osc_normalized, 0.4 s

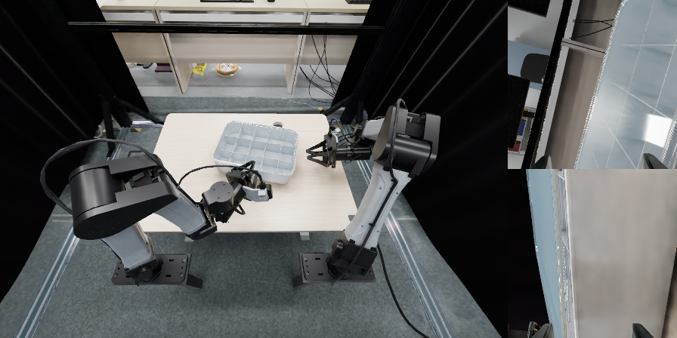R 375 -242 84, 19 94 -30, -8 -29 -96, 35. L 272 -24 135, 86 -50 -8, -22 -24 -95, 39. Camera -83 -15 647, 57 -2 -82, -1 -100 1

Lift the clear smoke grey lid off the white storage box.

[0.001, -0.003, -0.009, 0.008, 0.000, -0.005, 0.31, -0.010, 0.000, 0.000, 0.000, 0.000, 0.000, 0.22]
